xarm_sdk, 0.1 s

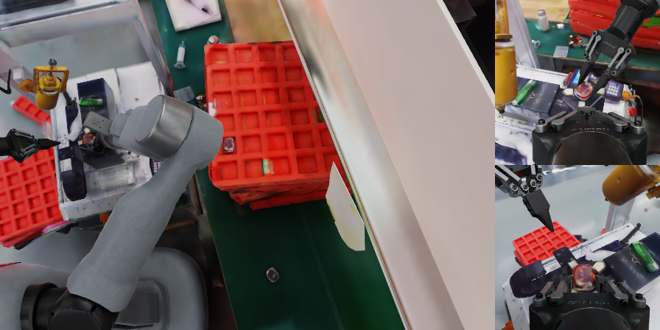R 467 -66 174, 29 65 -70, 91 -40 0, 35. L 444 6 226, 25 -66 -71, -94 -34 -1, 0. Camera 35 -502 1168, 28 -3 -96, -13 -99 0
right.set_servo_cartesian([466.5, -66.3, 174.4, 179.8, -45.2, 66.3])
right.set_gripper_position(288)
left.set_servo_cartesian([444.2, 6.4, 225.6, -179.6, -44.9, -70.2])
left.set_gripper_position(0)

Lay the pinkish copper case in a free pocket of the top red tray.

right.set_servo_cartesian([466.2, -71.9, 200.1, 179.6, -44.7, 65.7])
right.set_gripper_position(0)
left.set_servo_cartesian([444.3, 6.3, 225.8, -179.6, -44.9, -70.2])
